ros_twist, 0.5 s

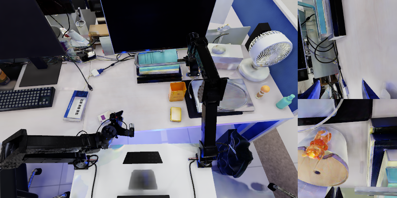R 517 -292 133, 31 -13 -94, 7 99 -12, 0. L 207 105 109, 89 -32 -33, -32 10 -94, 46. Camera -180 -46 914, 51 1 -86, -1 -100 -2

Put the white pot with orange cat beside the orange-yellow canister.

right_twist: {linear: {x: 0.009, y: 0.000, z: -0.003}, angular: {x: 0.00, y: 0.00, z: 0.00}}
right_gripper: {position: 0.000}
left_twist: {linear: {x: 0.000, y: 0.000, z: 0.000}, angular: {x: 0.00, y: 0.00, z: 0.00}}
left_gripper: {position: 0.045}
